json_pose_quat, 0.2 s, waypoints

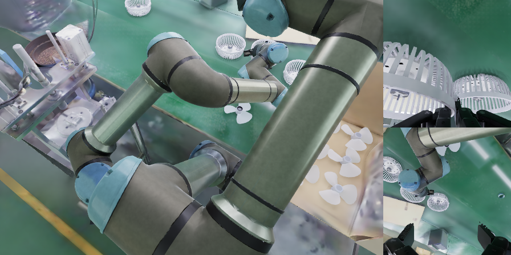R 379 -229 514, 60 -1 -80, -13 98 -11, 87. L 714 -347 93, 78 6 -63, -14 99 -7, 8. Camera -210 -40 864, 53 -1 -85, 0 -100 1
{"right": {"position": [0.379, -0.229, 0.514], "rotation": [0.312, -0.080, 0.946, -0.032], "gripper": 0.087}, "left": {"position": [0.714, -0.347, 0.093], "rotation": [0.433, -0.078, 0.898, -0.002], "gripper": 0.008}}

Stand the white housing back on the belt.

{"right": {"rotation": [0.313, -0.081, 0.946, -0.032]}, "left": {"position": [0.714, -0.345, 0.077], "rotation": [0.429, -0.078, 0.900, -0.001], "gripper": 0.000}}
